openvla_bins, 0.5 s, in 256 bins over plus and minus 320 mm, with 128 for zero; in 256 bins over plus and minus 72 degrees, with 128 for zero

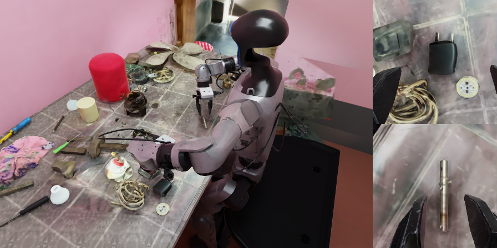R 78 -48 1085, 8 97 23, -99 10 -9, 35. L -83 149 805, 21 49 85, 79 42 -44, 81. Camera 769, 0 -72 -69

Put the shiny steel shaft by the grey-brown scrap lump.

128 136 134 128 127 128 100 128 128 128 128 128 128 255
